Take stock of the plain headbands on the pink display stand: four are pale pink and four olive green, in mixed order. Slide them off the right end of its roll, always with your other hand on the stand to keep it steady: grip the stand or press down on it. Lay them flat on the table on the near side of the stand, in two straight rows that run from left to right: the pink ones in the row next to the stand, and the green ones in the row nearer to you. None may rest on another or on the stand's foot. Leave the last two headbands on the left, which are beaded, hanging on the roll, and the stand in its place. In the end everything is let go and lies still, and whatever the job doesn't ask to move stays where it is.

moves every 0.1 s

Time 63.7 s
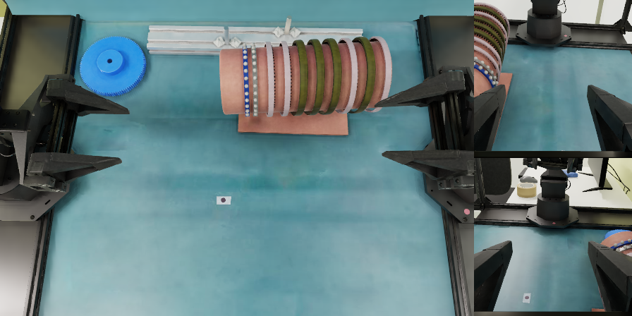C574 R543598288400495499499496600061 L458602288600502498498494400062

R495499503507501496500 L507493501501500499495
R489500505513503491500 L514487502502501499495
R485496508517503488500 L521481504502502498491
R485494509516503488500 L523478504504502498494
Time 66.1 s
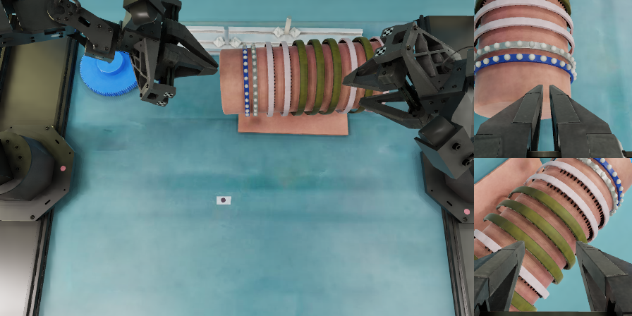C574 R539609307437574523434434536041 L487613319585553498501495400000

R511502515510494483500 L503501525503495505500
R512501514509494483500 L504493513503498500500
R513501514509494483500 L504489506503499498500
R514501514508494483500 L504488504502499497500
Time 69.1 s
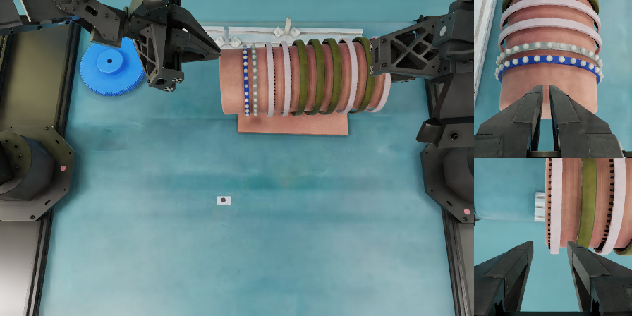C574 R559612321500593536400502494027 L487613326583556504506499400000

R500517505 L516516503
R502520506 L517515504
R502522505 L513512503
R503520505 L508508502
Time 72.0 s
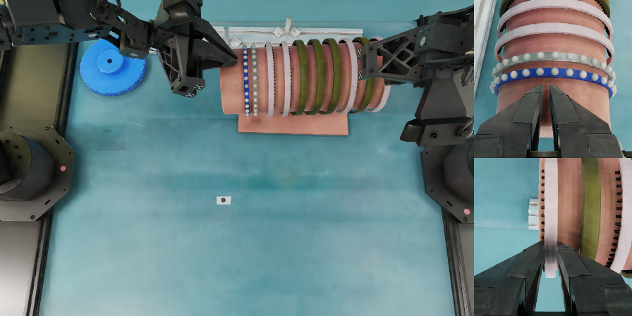C574 R558621324498593536400500493008 L494621328584554505506499400000

R503503500 L499507499
R503503500 L499507499
R503503500 L498508499
R503503500 L498508499
R503503500 L499507499
R502503500 L499507498
R502503500 L498508499
R502503500 L498508499
R502503500 L498508499
R503503500 L498508498
R503503500 L499507499
R502503500 L498508499
R510500500 L498510499
R518496499 L499512499
R528496499 L498513499
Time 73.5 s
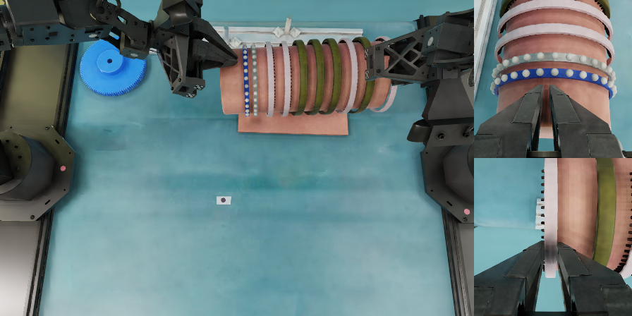C574 R561621324499593537400501494008 L494621328584554505506499400000

R532497498 L498512499
R528497490500502503493 L498512499499501503500
R523497483500502505493 L498513499499501503500
R514498472500503507493 L498513499499501503500
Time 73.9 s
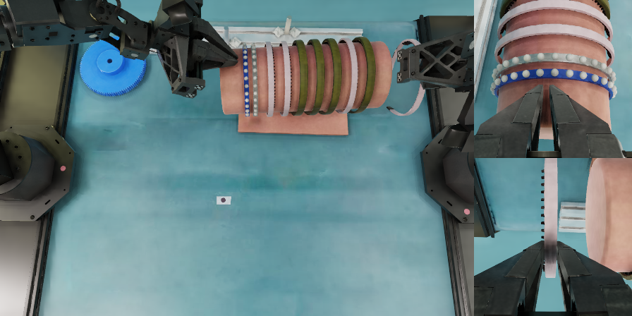C574 R573621321498593537400499498008 L494621328585553505506499400000

R507498464500502508493 L498513499498501503500
R504498460501502509493 L497513499498500503500
R503499459501502509493 L497512499499500503500
R503499460501502509493 L498512499499501503500
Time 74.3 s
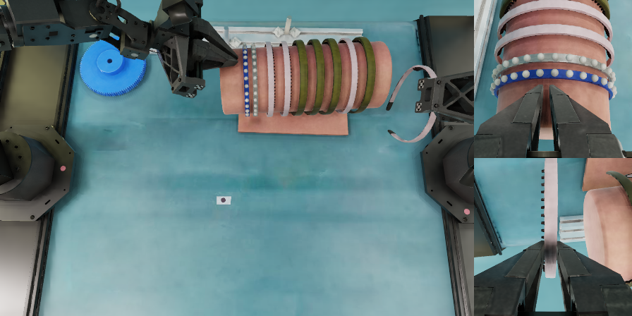C574 R575621307490592537401488503008 L494621328585553505506499400000

R503498460501502508493 L497513499499501503500
R501498462501502508493 L498512499499501503500
R499499463501502508493 L498512500499500503500
R496499467501502508493 L497513499499500503500
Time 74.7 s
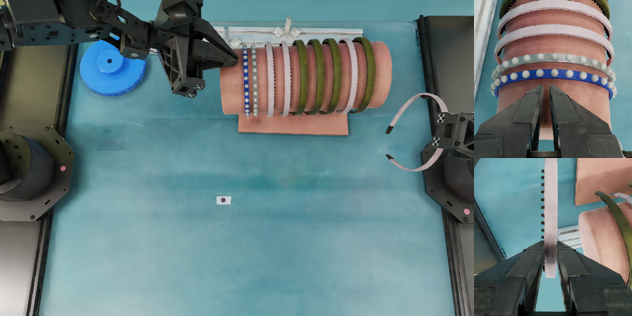C574 R576621296483591539403478507008 L494621328585553505506499400000

R493501469501502508493 L498512499499500503500
R488502473502502508493 L498512498499501503500
R485502475502502508493 L497512499499501503500
R480501478501503508493 L497512499499500503500
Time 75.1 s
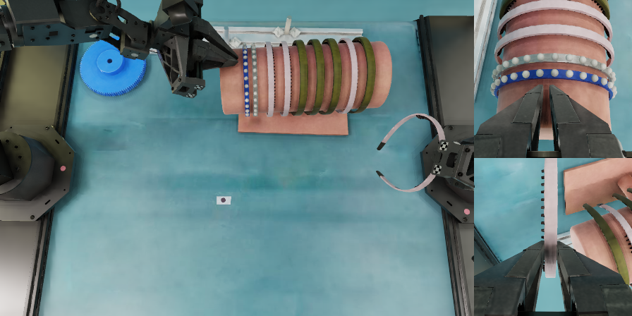C574 R573623286476587542406469511008 L494621328585553505506499400000

R476500480500503508493 L498512499499500503500
R470500483500503509493 L497512500499500503500
R468500485500502509493 L497512499499501503500
R463500488499502509493 L498512498499501503500
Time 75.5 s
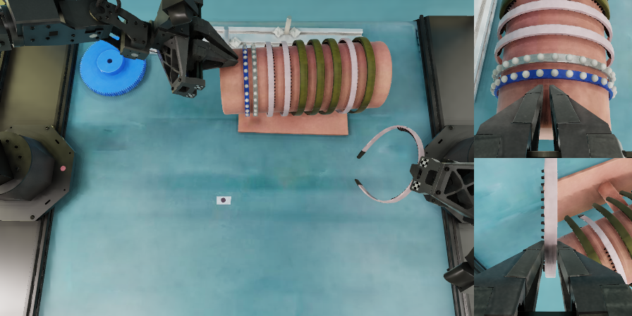C574 R565625281470585544409461513008 L494621328585553505506499400000

R460500492499503510493 L498512499499500503500
R457501496499504510493 L497512500499500503500
R455501496499504510493 L497512499499500503500
R454501497499504510493 L498512498499501503500
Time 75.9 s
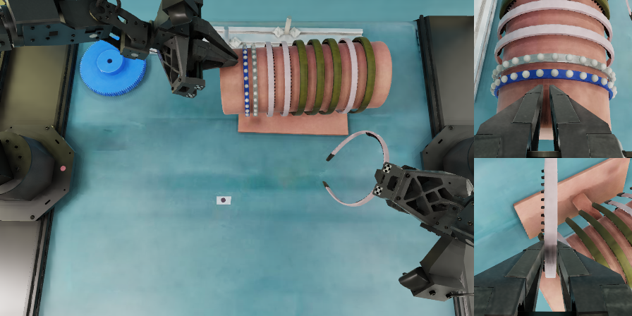C574 R552628280465582546413454516008 L494621328585553505506499400000

R454500497499503510493 L498512498499501503500
R454500498499503510493 L498512499499501503500
R454499498499503510493 L497512500499500503500
R454498498499503511493 L498512499499500503500
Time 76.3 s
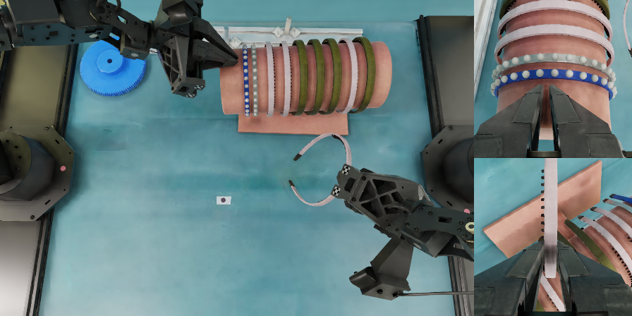C574 R538631280461578548417447519008 L494621328585553505506499400000

R454498498499504511493 L498512498499501503500
R454498498499504511493 L497512499499500503500
R454497498499503511493 L497512499499500503500
R454497498499503511493 L497512499499500503500
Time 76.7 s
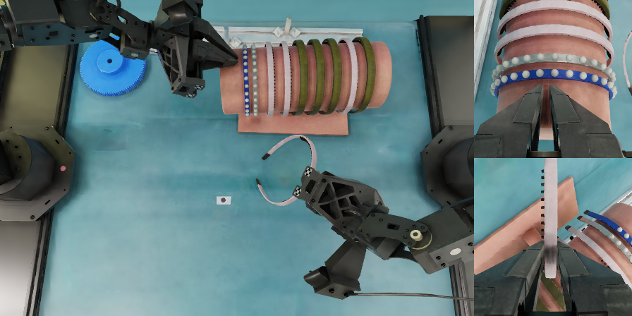C574 R524634280456574551423440522008 L494621328585553505506499400000

R454497498499503511493 L497512499499501503500
R453496498499503511493 L497512499499501503500
R453495499499503511493 L497512500499500503500
R454496499499504511493 L498512499499500503500
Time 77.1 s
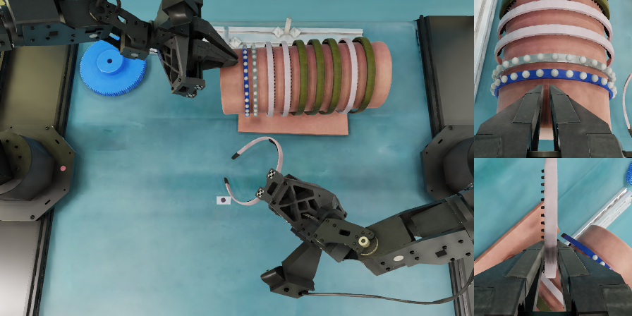C574 R509637280452570553429434524008 L494621328585553505506499400000

R454495499499504511493 L497512500499500503500
R453494498499503511493 L497512499499500503500
R453493499499503512493 L498512498499501503500
R454493499499503512493 L497512499498500503500
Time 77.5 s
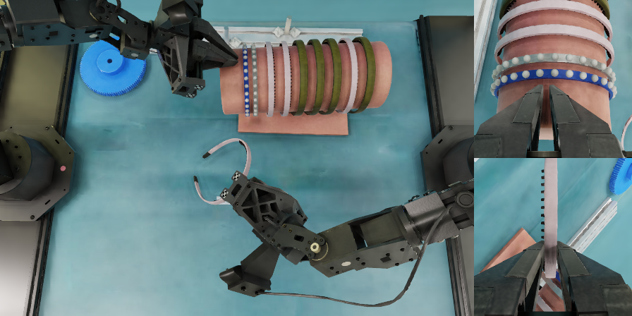C574 R495641280449566555436428526008 L494621328585553505506499400000

R454492499499504512493 L498512498499501503500
R454491499499504512493 L497512500499500503500
R453490499499503512493 L498512499498500503500
R453489500499503512493 L497512499499500503500
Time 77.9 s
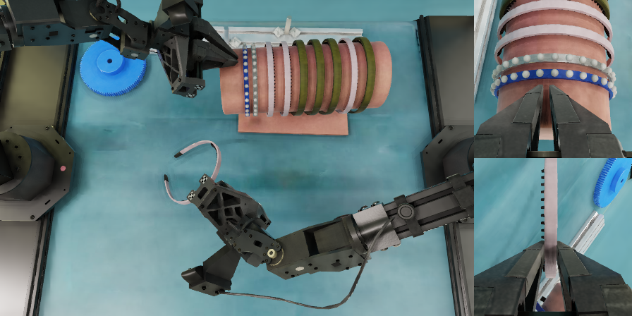C574 R481645279446561558443423528008 L494621328585553505506499400000

R454489500499504512493 L498512499499501503500
R454487499499504513493 L497512499499500503500
R454486499499504513493 L498512499499500503500
R454486499499503512493 L497512500499500503500
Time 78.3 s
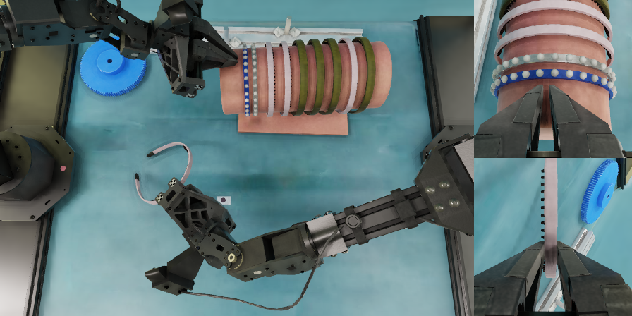C574 R467648279443556560451418530008 L494621328585553505506499400000

R454485500499504513493 L497512499499501503500
R454483501499504513493 L498512499499501503500
R455483501500504513493 L498512499499500503500
R461487502499503512493 L498512499499500503500
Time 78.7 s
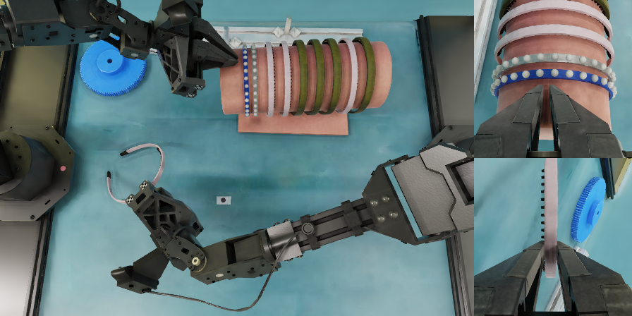C574 R452652279441550563459414531008 L494621328585553505506499400000

R467492504499502510493 L498512499499501503500
R476498505499501508493 L498512498499501503500
R483505506498501506493 L498512499499500503500
R489496503498501506493 L497513499499500503500
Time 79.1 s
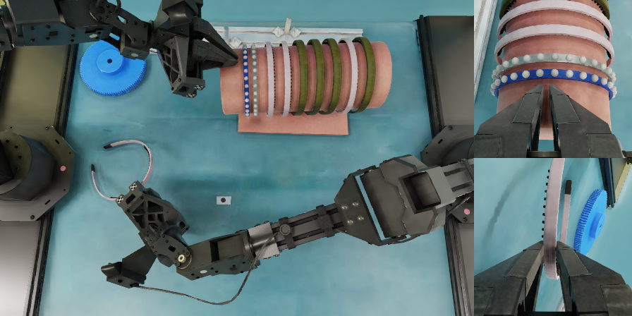C574 R446659280440548565462412530008 L494621328585553505506499400000

R493493501497501505493 L497512499499500503500
R496494498496501504493 L497512499499501503500
R498496496495501504493 L497512499499501503500
R498497497495501504493 L497512500499500503500
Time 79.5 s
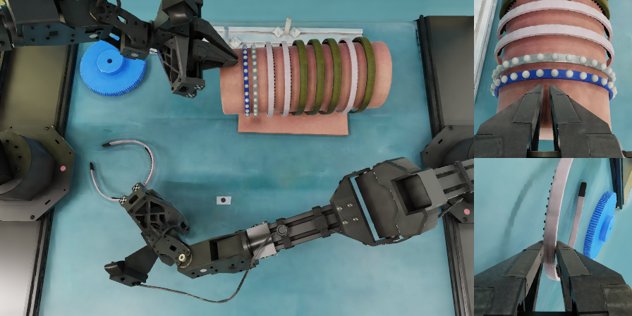C574 R446664280441549564462413531008 L494621328585553505506499400000

R498495497496500503493 L498512499499500503500
R498490497497500503519 L498512499499500503500
R498488497497500503519 L497512499499500503500
R498487497497500503514 L497512499499501503500
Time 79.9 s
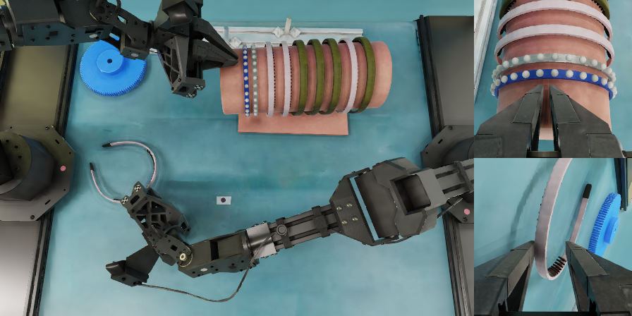C574 R446665280440549563462413532024 L494621328585553505506499400000

R498488497498501503500 L498512498499501503500
R498487497498501504500 L497512499498500503500
R498488497498500503500 L497512500498500503500
R498488497498500503500 L498512499499500503500
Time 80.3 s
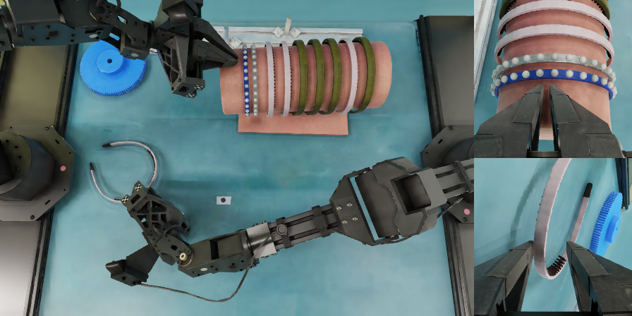C574 R446665280441550563463413533026 L494621328585553505506499400000

R499491496493500497500 L498512499499500503500
R501494494488500493500 L498512499499501503500
R501493494489500494500 L498512498499501503500
R500489492490501496500 L498512499499500503500
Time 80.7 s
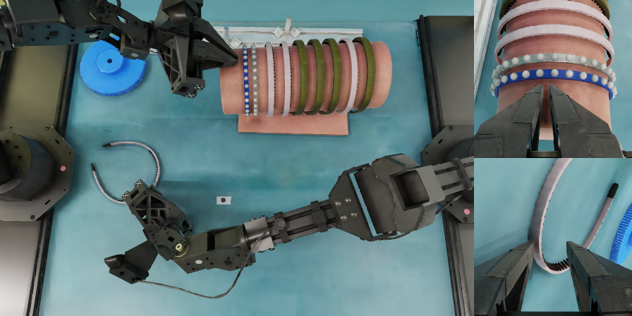C574 R448668280447560559455420540026 L494621328585553505506499400000

R499486490490500496500 L497512499498500503500
R499485490489500496500 L497512499499500503500
R499484491490501497500 L498512499499501503500
R497483495493501500500 L497512499499500503500
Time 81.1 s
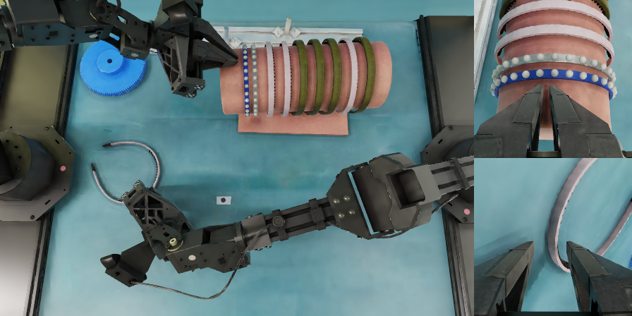C574 R450669277454572552447431548026 L494621328585553505506499400000

R495483496496501503500 L497512500499500503500
R495483496498500504500 L497512500499500503500
R495483497499500504500 L498512498498501503500
R494483497499500504500 L497512499499500503500
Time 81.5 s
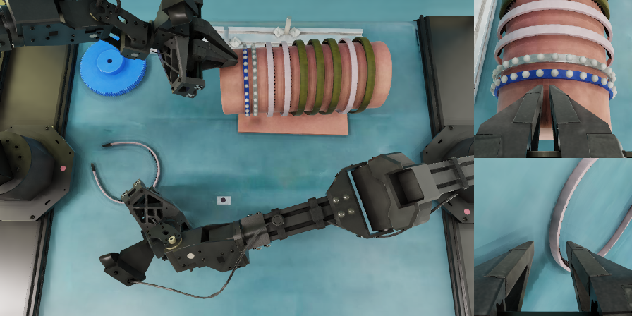C574 R450669277455573552447432550026 L494621328585553505506499400000

R494483497498500504500 L498512499499500503500
R495484498499500504500 L497512499499500503500
R496485499500500503500 L497512499499501503500
R496486499 L497513499499501503500
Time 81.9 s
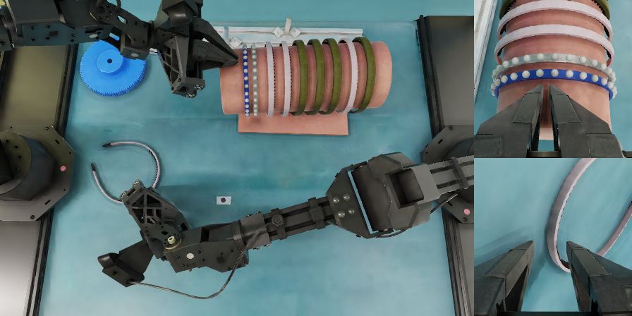C574 R450668277454573551447431550026 L494621328585553505506500400000

R496487499 L498512499499500503500
R498490500 L497513499498500503500
R499493500 L497513499498500504500
R499495500 L498512499499500503500
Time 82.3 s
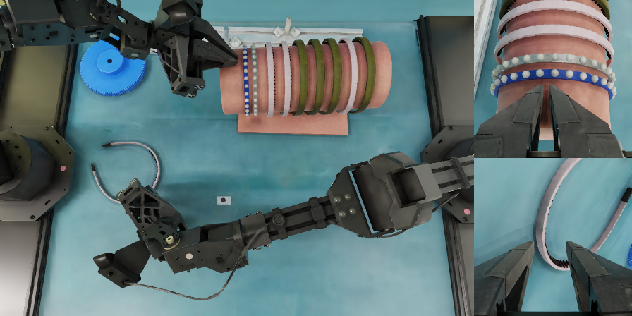C574 R449666277453572551449430550026 L494621328585553505506499400000

L498512499499501503500
L497512499499501503500
L498512499499501503500
R505487497500495494500 L497513499499501504500
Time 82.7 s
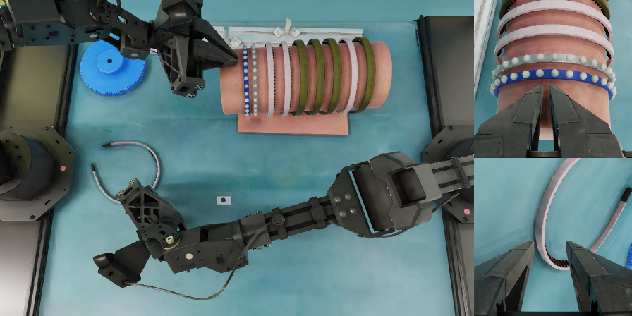C574 R449665277453572551447431550026 L494621328585553505506499400000

R510474494500490488500 L498512499499501503500
R525464495499488485500 L497513499499501503500
R538463497499488484500 L498513499499501503500
R549466500499488482500 L497513499499500503500
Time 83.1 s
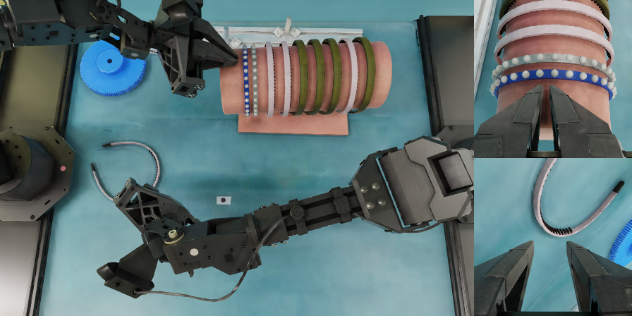C574 R458651275459580544429441540026 L494621328585553505506499400000

R554471503500488481500 L497512499499500503500
R555477505500488482500 L497512499499501503500
R554479507500489483500 L497512499499501503500
R549485510500492485500 L497512499499500503500
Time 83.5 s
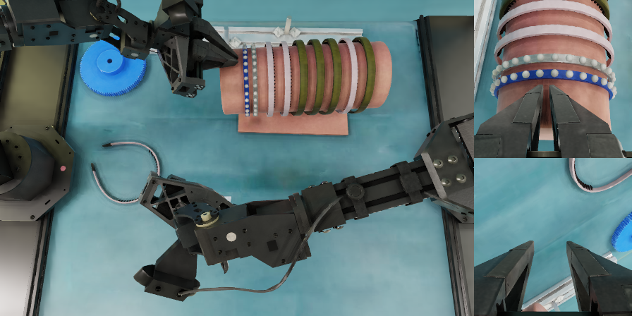C574 R475638276468586540414456527026 L494621328585553505506499400000

R544489511500493486500 L497512499499500503500
R535497509500495489500 L497512499499500503500
R534499511500495489500 L497513499499500504500
R537499513501495489500 L497512499499501503500
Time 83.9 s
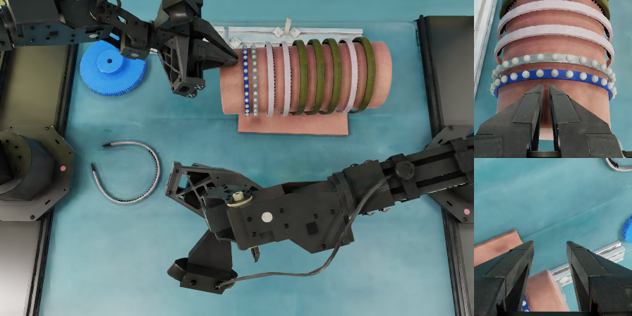C574 R487632280474589538408465519026 L494621328585553505506499400000

R529501511501497491500 L497513499499501503500
R530503513500497491500 L497513499499501503500
R534504516500496490500 L497512500499500503500
R526506513500497492500 L497512499499500503500
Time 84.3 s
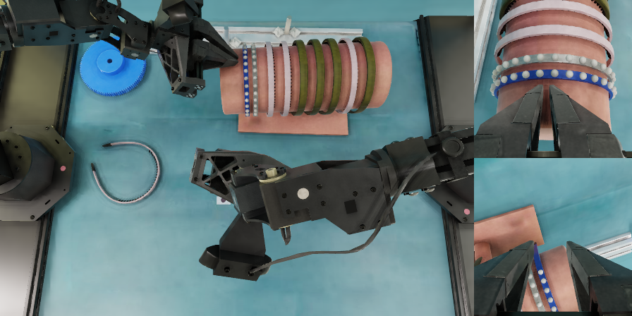C574 R497627284477590537406470514026 L494621328585553505506499400000

R526507515500498492500 L497512499499500503500
R531508518500498491500 L497512499499500503500
R536506522501497491500 L497512499499500503500
R537506524501497491500 L497512499499501503500
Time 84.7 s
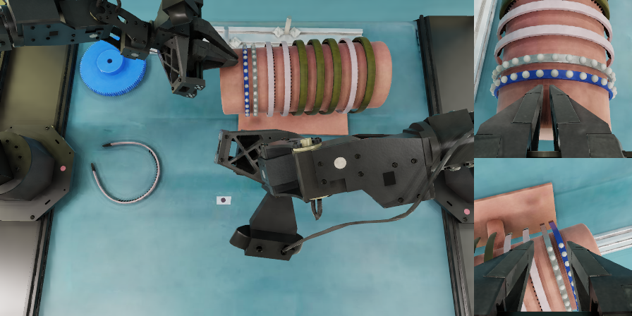C574 R506623291480591537404475510026 L494621328585553505506499400000

R537507523500497491500 L497512498499501503500
R536507522500497490500 L497512499499500503500
R537507522500497490500 L497512499499500503500
R537507522500497490500 L497512499499500503500
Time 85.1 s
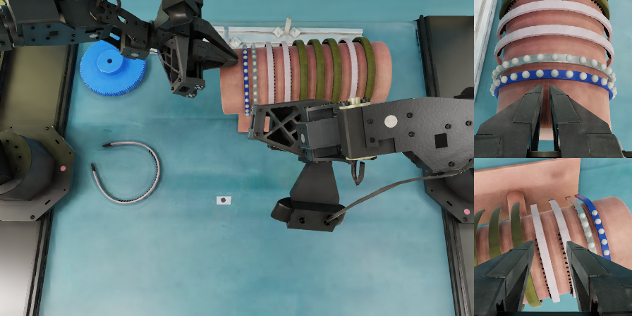C574 R518619299484592536402480505026 L494621328585553505506499400000

R537508521500497490500 L497512499499501503500
R537508522500498490500 L497512499499500503500
R536508521499497490500 L497512499499500503500
R536508521499497489500 L497512499499500503500
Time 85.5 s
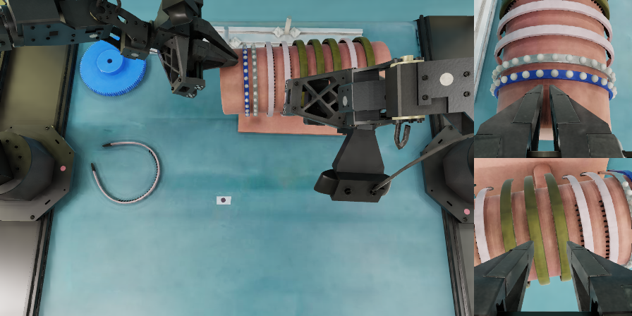C574 R528616306486592537401485502026 L494621328585553505506499400000

R536509521500497489500 L497512499499500503500
R536509521500497489500 L497513498499501503500
R524512513499498490500 L497513498499501504500
R521512512499499491500 L497513499498500504500
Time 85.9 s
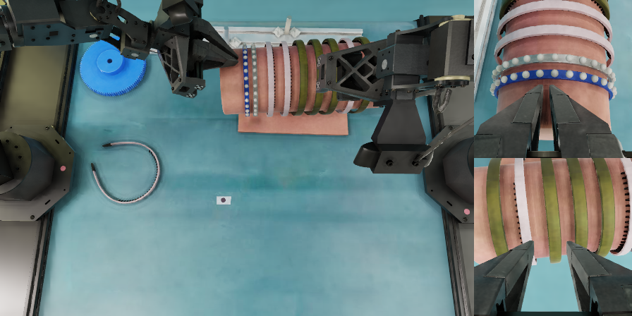C574 R540613314490592537401490498026 L494621328585553505506499400000

R521514511498498490500 L497512499499500503500
R521513512498498490500 L497512499499501503500
R514515508499500491500 L497512499499501503500
R512515506499499492500 L497512499499501503500
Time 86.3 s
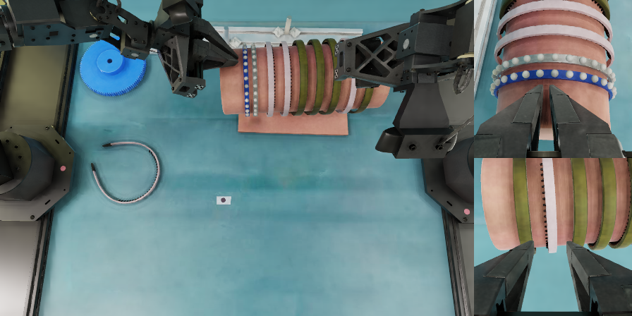C574 R546611318492592537400493496026 L494621328585553505506499400000

R511515505498499492500 L497512499499501503500
R511515506498499492500 L497513499499501503500
R510516506498500492500 L497512499499501503500
R508517505498499492500 L497512499499500503500
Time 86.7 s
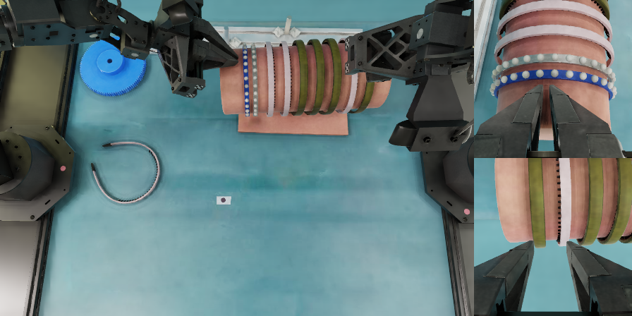C574 R549610320492592537400494495026 L494621328585553505506499400000

R508517504498499492500 L497512499499500503500
R507516503498499492500 L497512499499500503500
R507517503498500492500 L497512498499501503500
R505517502498500492500 L497512498499501503500
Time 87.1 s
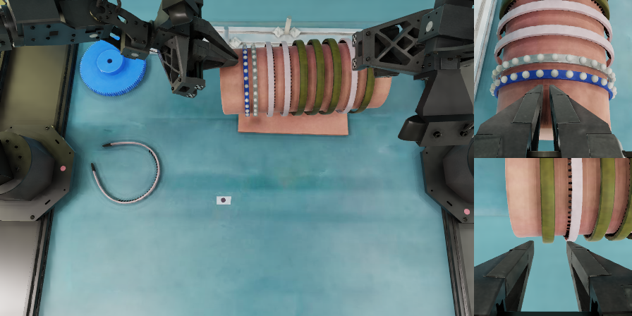C574 R551609321493592538400495494026 L494621328585553505506499400000

R503518502498500492500 L497512499499500503500
R501518500498499492500 L497512499499500503500
R500519500498499493500 L497513499499501504500
R500518500498500493500 L497512499499501503500
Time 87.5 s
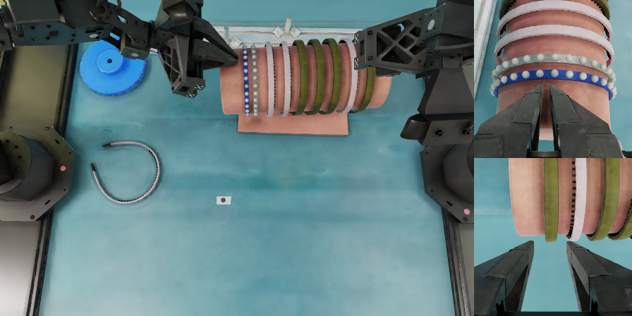C574 R552609321493592538400495494026 L494621328585553505506499400000

R500518500498500493500 L497512500499500503500
R500514500498500494500 L497513499499500503500
R500509499499500496500 L497512499499500503500
R500505500 L497512499499500503500
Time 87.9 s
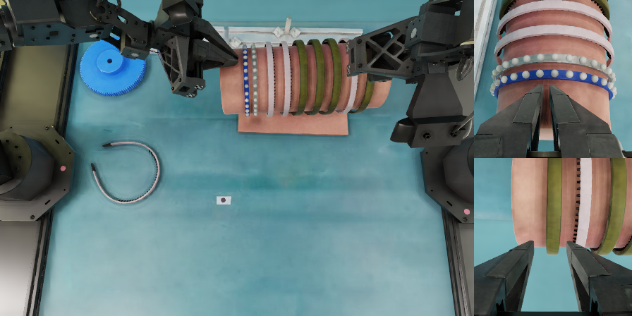C574 R552613321498593536400501494026 L494621328585553505506499400000

R500503500 L497512499499501503500
L497512498499501503500
L497512499499500503500
L497512499499501503500
L497512499499500503500
R500509503 L497512499499500503500
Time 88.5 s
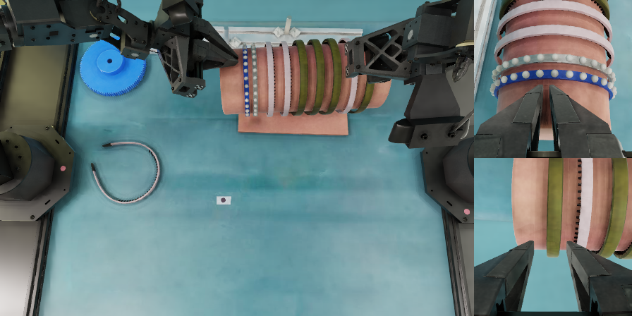C574 R552614321500593536400502494026 L494621328585553505506499400000

R499517505 L497512499499500503500
R499522508 L497512499499501503500
R500523509 L497512499499501503500
R500515506 L497512499499500503500
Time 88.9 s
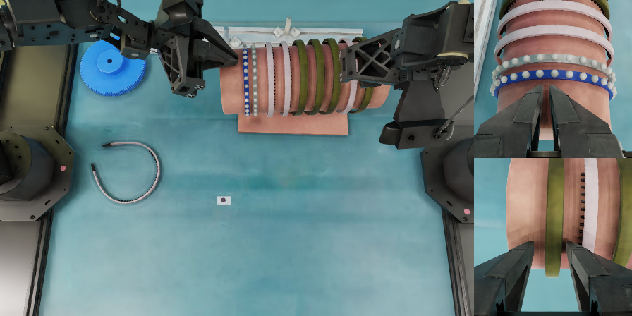C574 R552621323500593536400502493026 L494621328585553505506499400000

R500507503 L497512500499500503500
R500503502 L497512499499500503500
R500502502 L497512499499500503500
R500502501 L497512499499500503500
R500503501 L497512498499501503500
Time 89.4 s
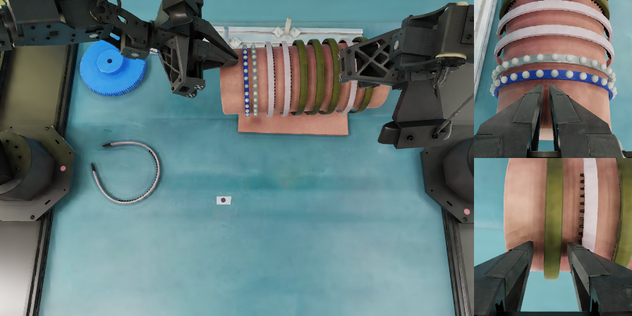C574 R552621324499593536400502493027 L494621328585553505506499400000

R500502501499500500474 L497512499499500503500
R500502501499500500474 L497512499499500503500
R500502501500501500487 L497512499499500503500
R500502501500501500489 L497512499499500503500
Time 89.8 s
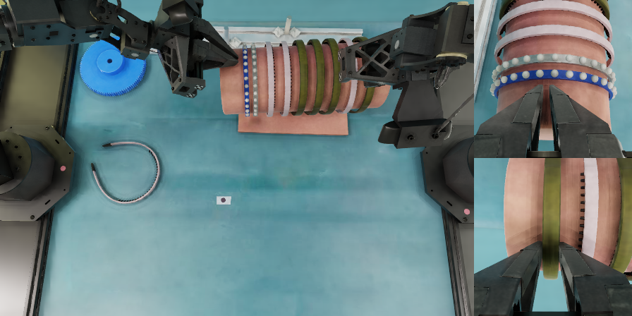C574 R552621324499593536400501493012 L494621328585553505506499400000

R500502501500500500489 L497512499499500503500
R500502501500500500489 L497512499499501503500
R508499501 L497512498499501503500
R516495501 L497512499499500503500
R530496502 L497512499499500503500
R538497502 L497512499499500503500
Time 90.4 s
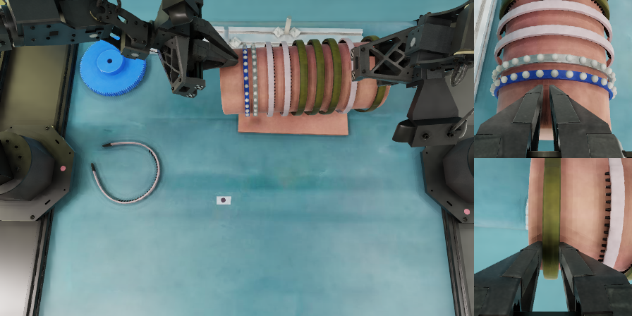C574 R558621324499593536400502493012 L494621328585553505506499400000

R539497502 L497512499499500503500
R536497491499500501490 L497512498499501503500
R534497481499500502490 L497512498499501503500
R523498482 L497512499499500503500
